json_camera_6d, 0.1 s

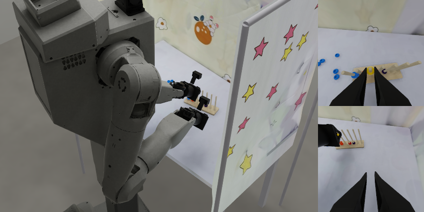R 203 63 1986, 45 8 89, 79 43 -44, 19. L 197 -73 2211, 53 0 85, 75 45 -47, 18. Base. Camera 1563, 0 -72 -69
{"right": {"position": [0.203, 0.063, 1.986], "rotation": [0.414, -0.901, -0.131, 0.790, 0.428, -0.439], "gripper": 0.019}, "left": {"position": [0.197, -0.073, 2.211], "rotation": [0.387, -0.891, -0.238, 0.754, 0.454, -0.474], "gripper": 0.018}, "base": [0.000, 0.000, 0.000]}

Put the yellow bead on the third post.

{"right": {"position": [0.202, 0.063, 1.986], "rotation": [0.414, -0.901, -0.131, 0.791, 0.427, -0.438], "gripper": 0.020}, "left": {"position": [0.196, -0.064, 2.218], "rotation": [0.389, -0.890, -0.237, 0.755, 0.455, -0.473], "gripper": 0.016}, "base": [0.000, 0.000, 0.000]}
